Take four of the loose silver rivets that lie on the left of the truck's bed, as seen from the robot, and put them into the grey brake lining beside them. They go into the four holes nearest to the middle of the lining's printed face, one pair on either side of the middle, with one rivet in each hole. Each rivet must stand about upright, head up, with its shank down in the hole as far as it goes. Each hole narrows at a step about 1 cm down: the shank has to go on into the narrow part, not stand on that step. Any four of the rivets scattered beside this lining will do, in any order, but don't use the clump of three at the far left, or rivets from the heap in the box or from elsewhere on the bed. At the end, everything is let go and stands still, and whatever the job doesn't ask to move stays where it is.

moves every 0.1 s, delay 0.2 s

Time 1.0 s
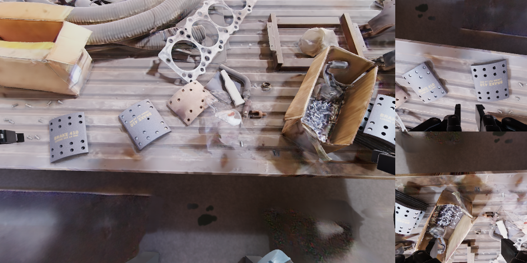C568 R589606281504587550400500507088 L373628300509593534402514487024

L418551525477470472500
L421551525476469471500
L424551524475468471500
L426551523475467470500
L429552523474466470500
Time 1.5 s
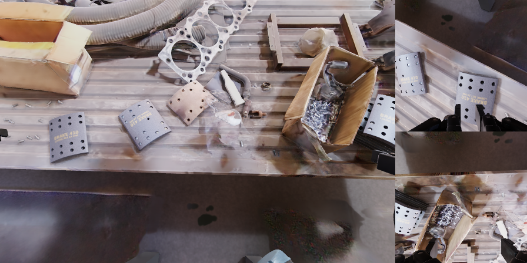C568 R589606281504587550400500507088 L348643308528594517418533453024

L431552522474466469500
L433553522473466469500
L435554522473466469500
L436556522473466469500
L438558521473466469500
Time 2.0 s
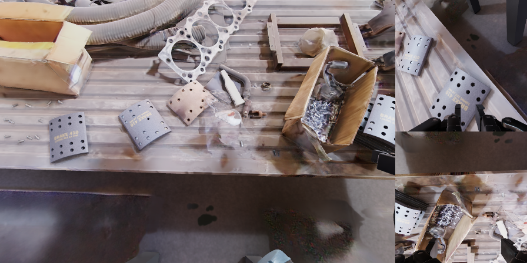C568 R589606281504587550400500507088 L329657314551586508448537423024

L440561521473466469500
L442564521474467469500
L447566520476469472500
L451567519477471474500
L459567517481476478500
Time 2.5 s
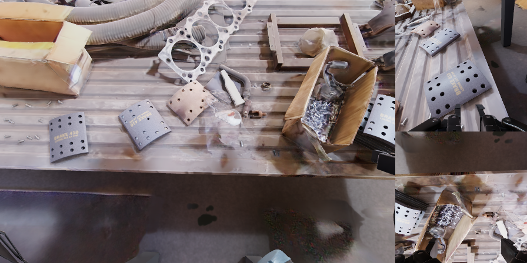C568 R589606281504587550400500507088 L309677322575565509494520402024

L466567515484480482500
L476563512489486487500
L484558509493490491500
L492547506496494495500
L497538504498497497500
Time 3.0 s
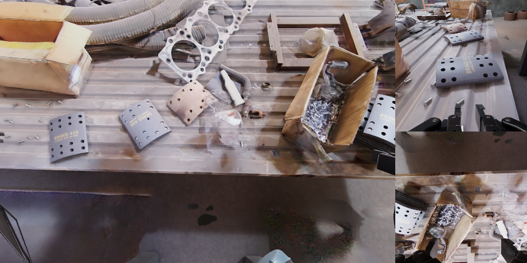C568 R589606281504587550400500507088 L298694326584552516517503401024

L499525503
L500516502
L500509501
L500505501
L500503501
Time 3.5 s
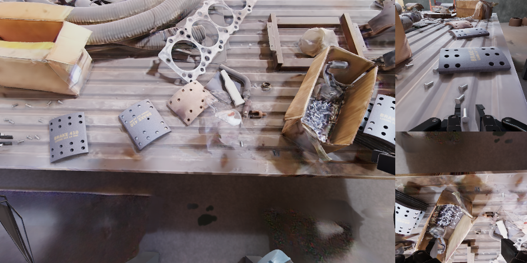C568 R589606281504587550400500507088 L297705327585550518520500402024

hold
hold
hold
hold
hold
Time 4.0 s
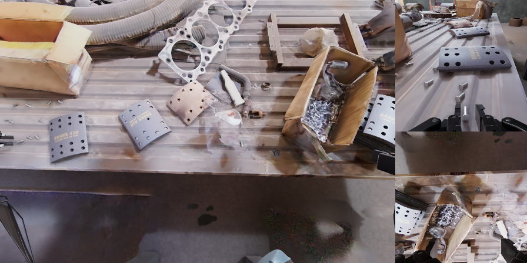C568 R589606281504587550400500507088 L297706328585550518520500402024

hold
L502502501
L505505502500501498500
L506509503500501497500
L507511502500502496500
L506510502500502497500
L505509502
L503506501
L502504501
L501503500
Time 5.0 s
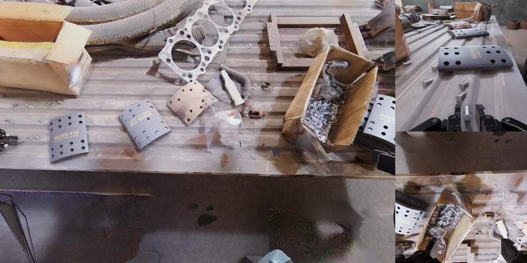C568 R589606281504587550400500507088 L299709328587547516519500402024

hold
hold
hold
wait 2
L500500500500500500476
L500500500500500500476
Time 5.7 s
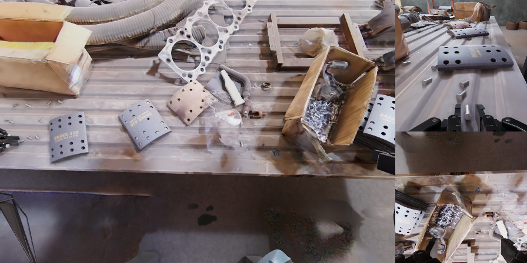C568 R589606281504587550400500507088 L299710328587547516518500402024

L500500500500500500476
hold
L501494500500500500488
L502488501500500500489
L510477503499500503489
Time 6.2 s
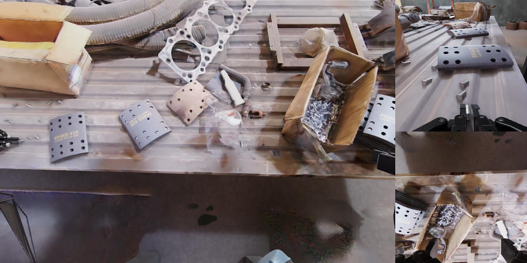C568 R589606281504587550400500507088 L299710328587547516518500402011

L517465505499500507489
L529462509497500517490
L539462512496500527490
L548467514494500537490
L553472515493499545490
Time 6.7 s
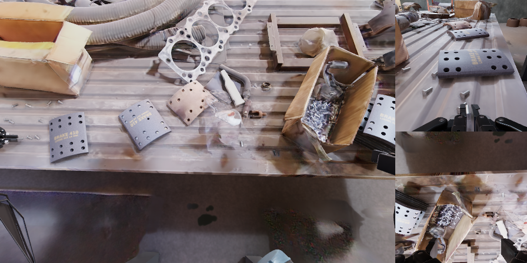C568 R589606281504587550400500507088 L303704330584552515518499402011

L556478516493499550490
L556482516492498553490
L555486517493498554490
L554489517493498554490
L551492516494498550490
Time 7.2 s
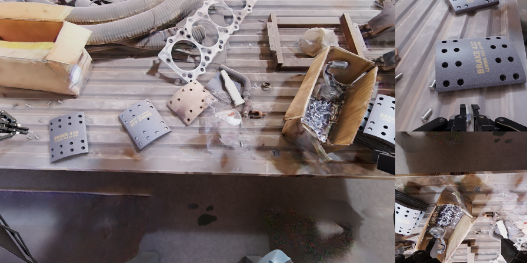C568 R589606281504587550400500507088 L319697334553585508518499402011

L548495516494499547490
L543498514495499541490
L540500513496499536490
L535504512497500528490
L532507511498500522490
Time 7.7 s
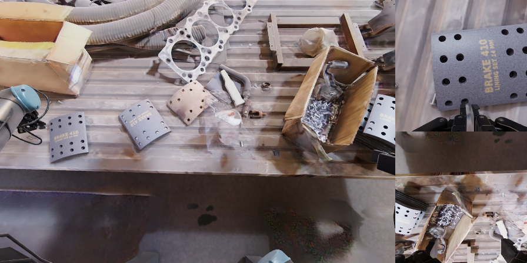C568 R589606281504587550400500507088 L336696339500600500519499402011

L524509508499500514490
L517510506500500509490
L510507504500500505490
L505505502
L503503501
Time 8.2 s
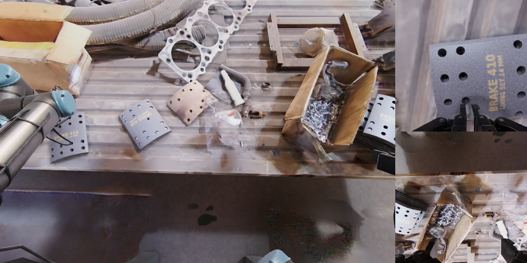C568 R589606281504587550400500507088 L344699342483598498519501402011

L501502500
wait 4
L501503501
L501506502
L502509502
L502511501
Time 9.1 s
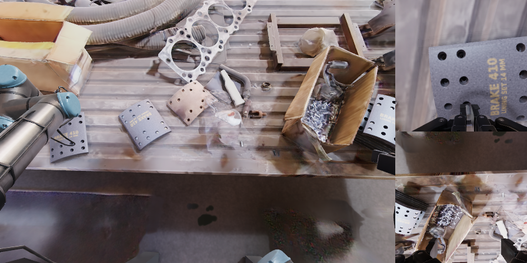C568 R589606281504587550400500507088 L344700342481598498519501402011

L502510501
L501509500
L500507500
L500505500
L499504500
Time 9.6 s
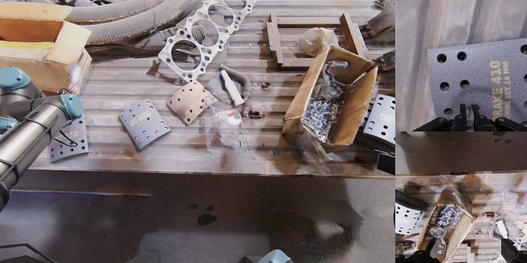C568 R589606281504587550400500507088 L345703343481598498519501402011

L499503500
L499502500
hold
hold
L500501499
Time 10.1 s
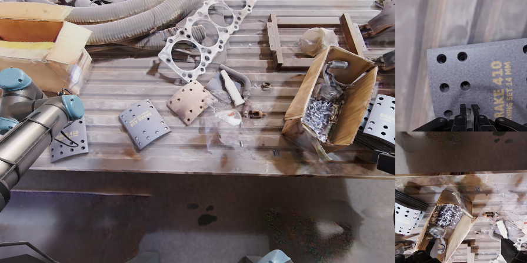C568 R589606281504587550400500507088 L345703343481598498519501402011

L500500499499500500514
L500500499499500500513
L500500499499500500513
L500500500499500500513
L500499501500500500510
hold
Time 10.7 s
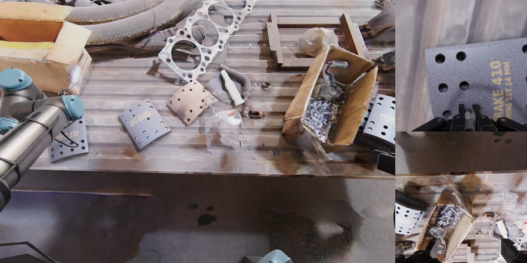C568 R589606281504587550400500507088 L345704342481598497519501402024

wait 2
L499494502
L498488503
L492483508504495495500
L487478512508491490500
L480477519515484481500
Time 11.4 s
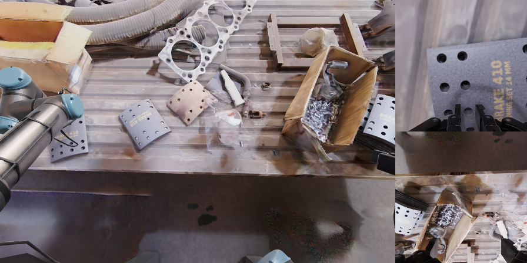C568 R589606281504587550400500507088 L344702343481598497519500402024

L475478524520479475500
L470482530525474469500
L467486533528470465500
L465490535530468462500
L464493536531466460500
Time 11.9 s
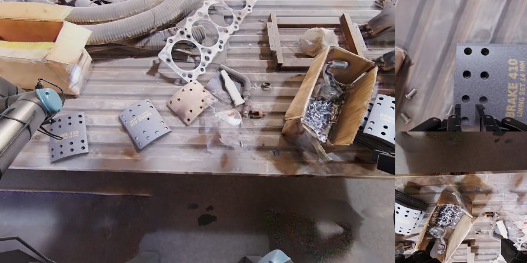C568 R589606281504587550400500507088 L339697349500599511536510407024

L464496536531466460500
L464499536531467460500
L465503534529469463500
L467507532527471465500
L471511529524475470500
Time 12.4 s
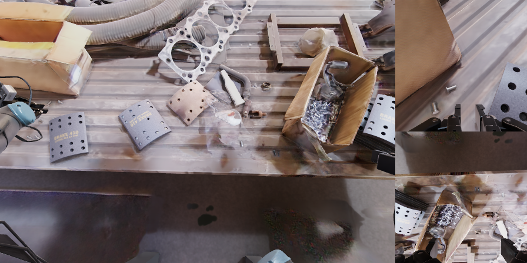C568 R589606281504587550400500507088 L328696360528584547571515432024

L474515526521478473500
L480520522516483479500
L484524519513488484500
L489524514508492490500
L493522510505496494500
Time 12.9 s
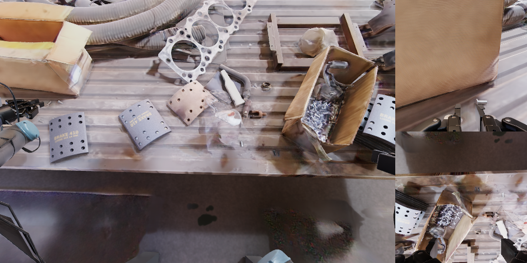C568 R589606281504587550400500507088 L319699369534559573589504455024

L496516506503498497500
L498510503
L499506501
L500503500
hold
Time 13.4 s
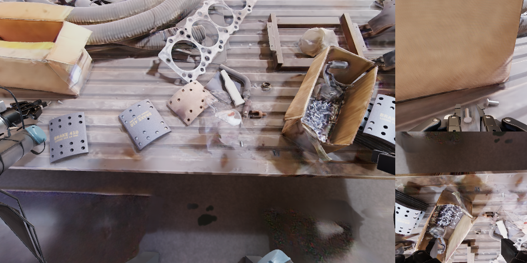C568 R589606281504587550400500507088 L317705373534553578592500460024

hold
hold
hold
hold
L501503501
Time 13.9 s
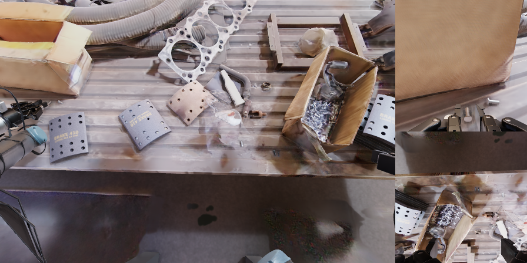C568 R589606281504587550400500507088 L317706373534552578592500460024

L502507503
L502510504
L502512506499499500500
L502510505
L502509504
L501507503
L501505503
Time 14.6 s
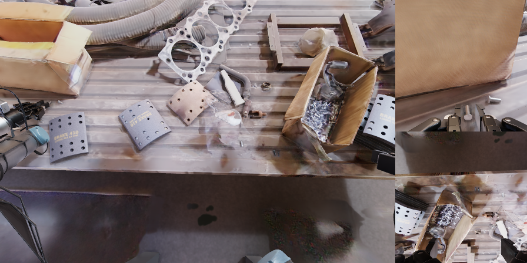C568 R589606281504587550400500507088 L318709374534553578592500461024

L500503502
L500501502
hold
hold
hold
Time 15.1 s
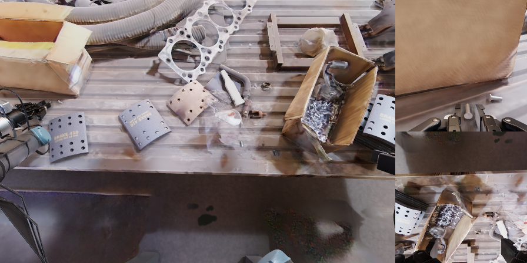C568 R589606281504587550400500507088 L318710374533553578592500461024

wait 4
L500500500500500500476
L500500500500500500476
L500500500500500500476
hold
L500494499500500500487
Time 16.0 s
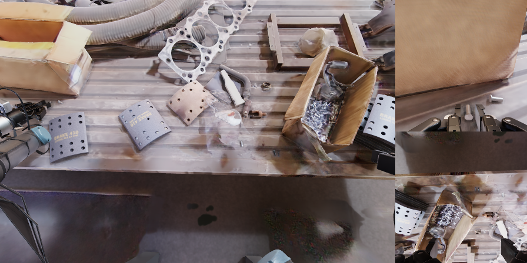C568 R589606281504587550400500507088 L318710374533553578592500461013

L501488498500500500489
L506477490498501502489
L511467482497503504489
L519464470491508511490
L525465460485513516490
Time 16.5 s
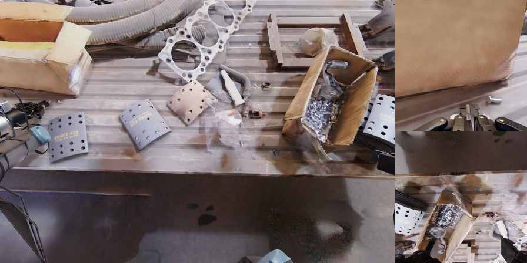C568 R589606281504587550400500507088 L319707373533554577592500461011

L530469450479518523490
L534474444475522527490
L536480439472525530490
L537484437470527532490
L537488435469528533490
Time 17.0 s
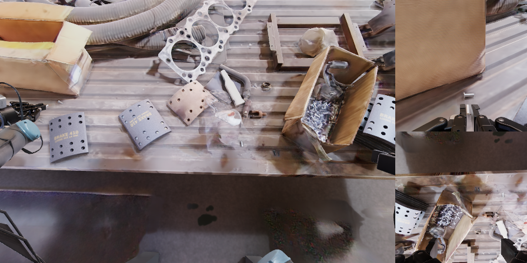C568 R589606281504587550400500507088 L327698361531574560584509446011

L536490435469528533490
L535493436469528533490
L534495437470527532490
L532498441472525530490
L529500445474524528490
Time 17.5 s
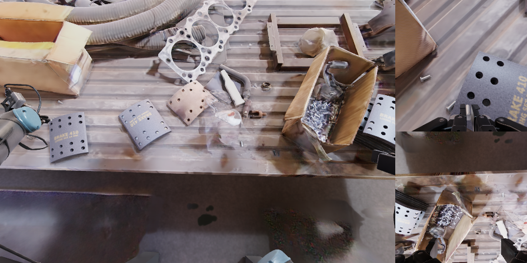C568 R589606281504587550400500507088 L338695342514596525560512421011

L526502450477521525490
L524504455480518522490
L521506461485514517490
L519509466488510513490
L514511474493507508490
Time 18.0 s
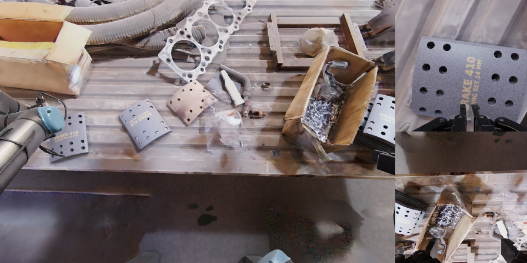C568 R589606281504587550400500507088 L346696328492600501541504409011

L510512481496504505490
L506509488498502503490
L503505494
L502502497
hold
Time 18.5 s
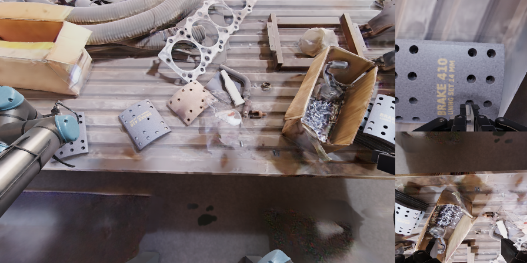C568 R589606281504587550400500507088 L350699321483598494534500406011

hold
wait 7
L500504500
L501507500499500501490
L501510500
L502513500
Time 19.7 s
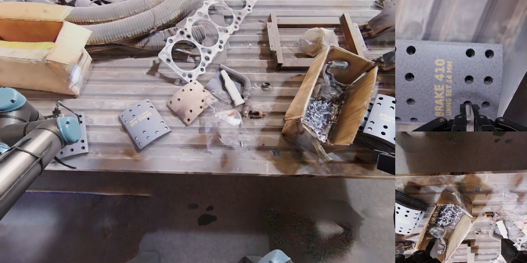C568 R589606281504587550400500507088 L351700320482598494534500406011

L501513500
L501511500
L500509500
L500507499
L499505499
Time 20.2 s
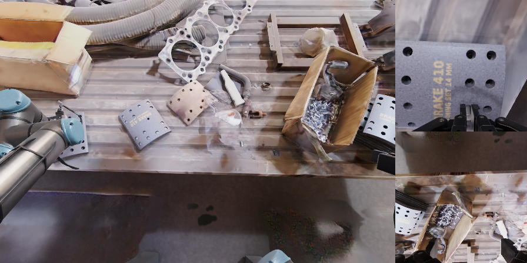C568 R589606281504587550400500507088 L351702321482598493534500406011

L499504499
L499503499
L500503499
L500502499
L500502500
L500501500500500500514
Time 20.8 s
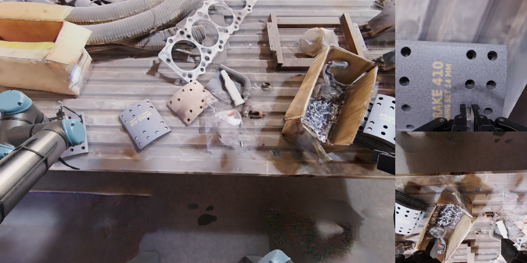C568 R589606281504587550400500507088 L351704320482598493534500406011

L500501500500500500513
L500500500500500500513
L500500500500500500513
L500499500500500500509
hold
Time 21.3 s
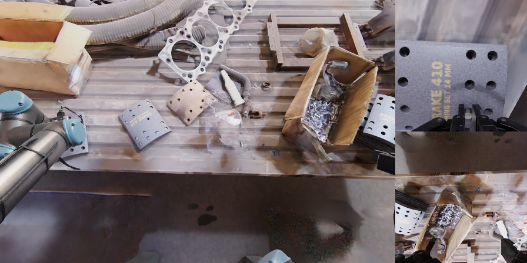C568 R589606281504587550400500507088 L351704320482598493534500406024

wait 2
L498494501
L496488502500501499500
L485481506500505494500
L476476509500509488500
L462475513499515479500
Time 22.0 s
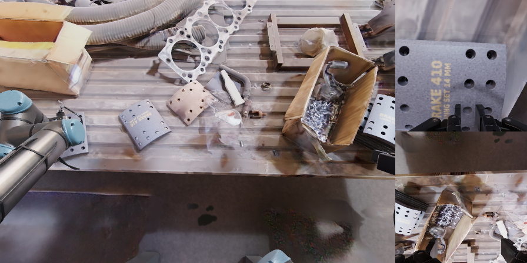C568 R589606281504587550400500507088 L350703320482598493533499406024

L452477517499521471500
L443482519499526464500
L437485521499530460500
L434491521499532457500
L432495521500532455500
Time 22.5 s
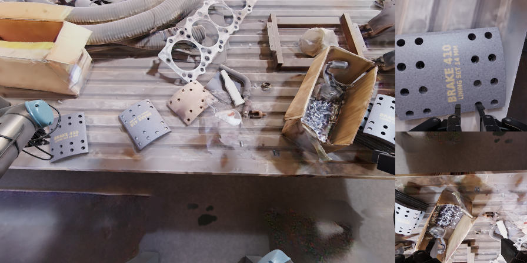C568 R589606281504587550400500507088 L337696325507599492513491401024

L435501519500531457500
L438506517500529458500
L445512514500526463500
L451516512500523467500
L461523509500517475500
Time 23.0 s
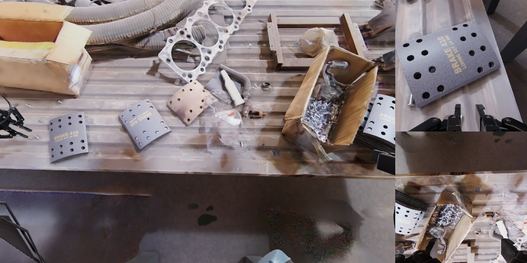C568 R589606281504587550400500507088 L317696331546587481475492403024

L470528506500513481500
L481528503500508488500
L489526501500505492500
L495519500500503496500
L498512500
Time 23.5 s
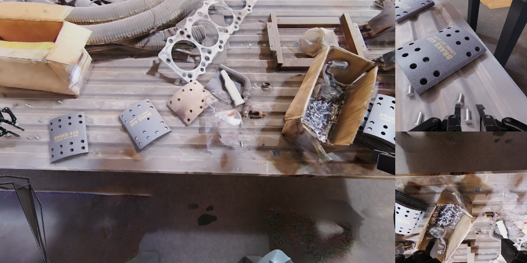C568 R589606281504587550400500507088 L308702334560576473460499408024

L499507500
L499504500
L500503500
hold
hold
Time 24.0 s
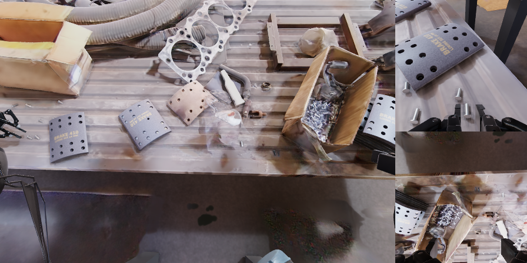C568 R589606281504587550400500507088 L307705334561574472459500409024

hold
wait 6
L501502500
L502506499
L503509499
L504510499
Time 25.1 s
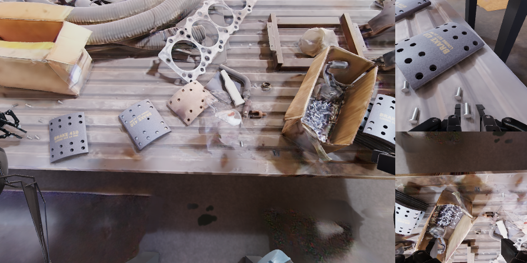C568 R589606281504587550400500507088 L307707333561574472458500409024

L503509499500499500500
L503508500
L502505500
L501503501
hold
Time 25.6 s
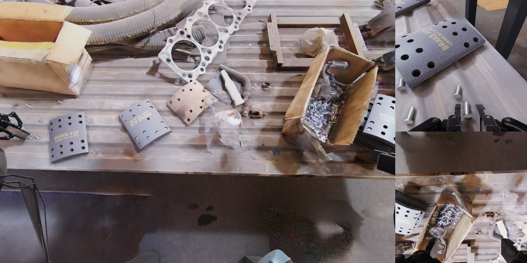C568 R589606281504587550400500507088 L308710333561574472459500409024

hold
hold
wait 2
L500499500500500500476
L500500500500500500476
L500500500500500500476
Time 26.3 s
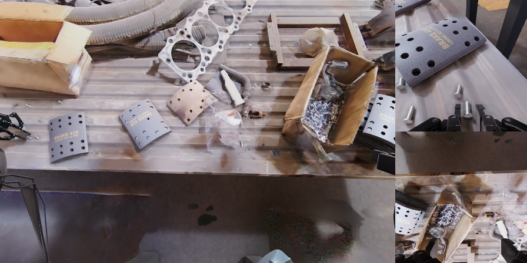C568 R589606281504587550400500507088 L308710333561574472459500409024

hold
L501493500500500500487
L502487500500500500489
L511475503501499504489
L519466505502498508489
